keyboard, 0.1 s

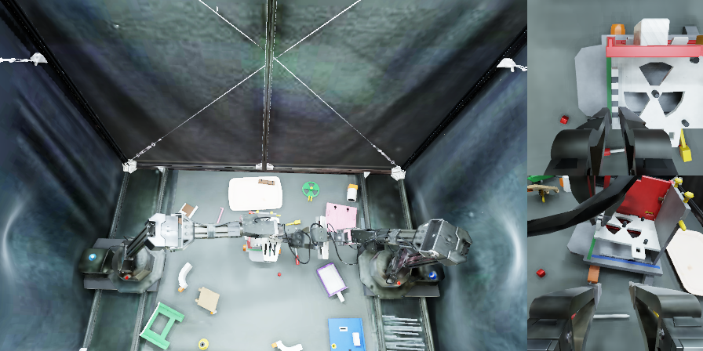R 153 1161 306, -85 52 9, -1 -17 99, 29. L 37 1155 280, -1 100 0, 7 0 100, 6. Camera 1254, 2 90 44, 100 -2 0

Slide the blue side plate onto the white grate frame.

R> d13 f2 s20 i2 q3 l2 L> x6
